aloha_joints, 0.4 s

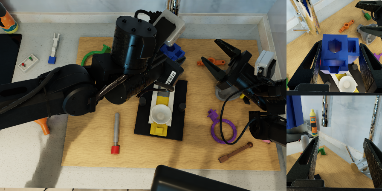R joints 21 131 -92 -78 50 8, 528 -22 221, 35 90 27, 93 -36 -2, 60. L joints -45 95 -90 4 23 8, 459 73 281, 77 -37 -52, -44 -90 -1, 46. Camera 194 62 706, 34 10 -93, 27 -96 0
[-0.782, 1.663, -1.574, 0.069, 0.395, 0.147, 0.50, 0.365, 2.283, -1.604, -1.368, 0.864, 0.141, 0.65]

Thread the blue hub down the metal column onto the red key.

[-0.762, 1.719, -1.659, 0.091, 0.378, 0.141, 0.35, 0.365, 2.283, -1.604, -1.368, 0.864, 0.141, 0.65]
